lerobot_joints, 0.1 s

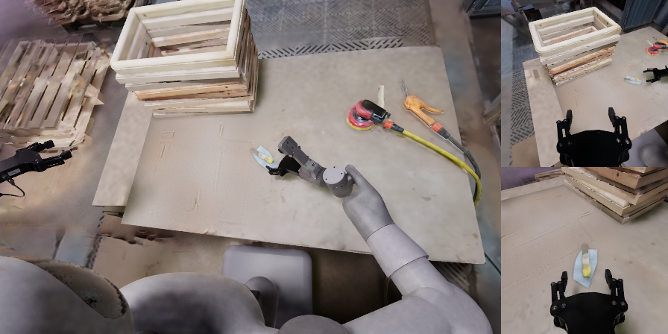R joints 26 49 -53 -86 42 6 27, 478 -100 72, 46 75 -47, 85 -53 -1, 71. L joints -101 115 75 -114 -72 56 -41, 358 417 424, 74 -32 -59, -39 -92 1, 71. Camera 149 -200 861, 35 22 -91, 8 -98 -20
{"right_j1.pos": 26.4, "right_j2.pos": 49.3, "right_j3.pos": -53.0, "right_j4.pos": -86.0, "right_j5.pos": 41.8, "right_j6.pos": 6.3, "right_j7.pos": 27.2, "right_grip.pos": 100, "left_j1.pos": -100.9, "left_j2.pos": 114.6, "left_j3.pos": 75.3, "left_j4.pos": -114.2, "left_j5.pos": -72.3, "left_j6.pos": 55.6, "left_j7.pos": -40.5, "left_grip.pos": 100}

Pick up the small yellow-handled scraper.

{"right_j1.pos": 27.4, "right_j2.pos": 49.4, "right_j3.pos": -54.9, "right_j4.pos": -85.0, "right_j5.pos": 42.2, "right_j6.pos": 5.2, "right_j7.pos": 26.7, "right_grip.pos": 100, "left_j1.pos": -100.9, "left_j2.pos": 114.6, "left_j3.pos": 75.3, "left_j4.pos": -114.2, "left_j5.pos": -72.3, "left_j6.pos": 55.6, "left_j7.pos": -40.5, "left_grip.pos": 100}
